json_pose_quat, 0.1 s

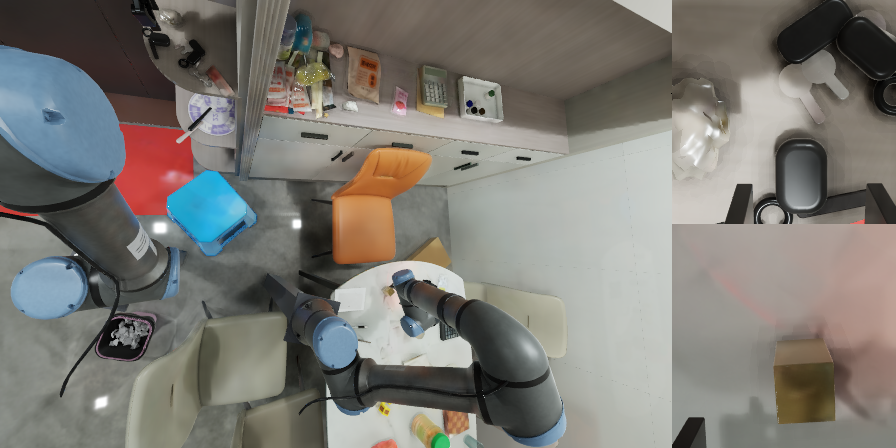R 161 -705 -139, 0 1 -100, -64 -77 -1, 87. L 667 391 124, 7 -15 -99, -91 -42 0, 50. Camera 175 28 878, 18 -33 -93, 28 -89 37
{"right": {"position": [0.161, -0.705, -0.139], "rotation": [0.003, -0.940, 0.342, 0.000], "gripper": 0.087}, "left": {"position": [0.667, 0.391, 0.124], "rotation": [0.045, 0.840, -0.536, 0.070], "gripper": 0.050}}

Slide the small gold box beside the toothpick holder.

{"right": {"position": [0.162, -0.706, -0.156], "rotation": [0.003, -0.944, 0.329, 0.001], "gripper": 0.060}}
